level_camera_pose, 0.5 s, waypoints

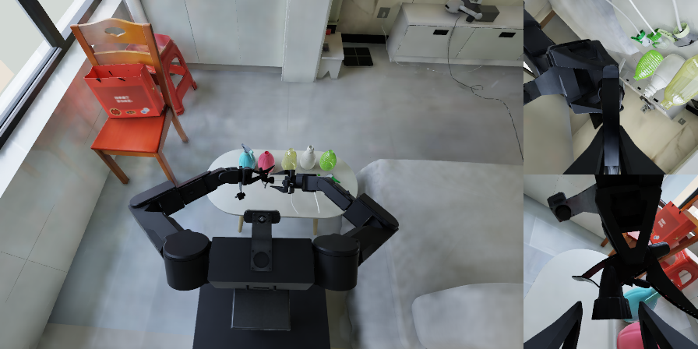R 43 1044 580, -94 27 22, 4 -55 83, 50. L -7 1015 589, 95 26 15, -30 70 65, 11. Camera 1261, -1 86 50, 100 1 0
R511761395406527522504445583050 L498754397595526515470570565011

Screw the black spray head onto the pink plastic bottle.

R521760394406526523505445583052 L478749395594522526473594518000
